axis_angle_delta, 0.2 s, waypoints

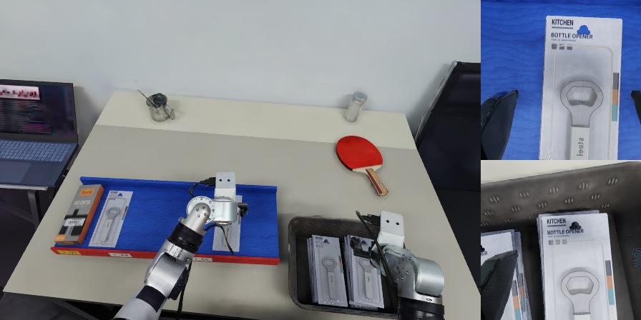R 326 -344 112, 57 -10 -82, -15 -99 1, 79. L 391 18 98, 49 3 -87, 7 -100 0, 78. Camera 23 -37 774, 63 4 -78, 9 -100 3

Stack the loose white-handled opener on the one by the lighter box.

right position: -0.2 -0.9 -1.3; rotation: 0.03 0.36 -0.93 0.8; gripper: 8.0
left position: 0.1 -0.4 0.5; rotation: 0.47 -0.72 -0.51 1.2; gripper: 7.9
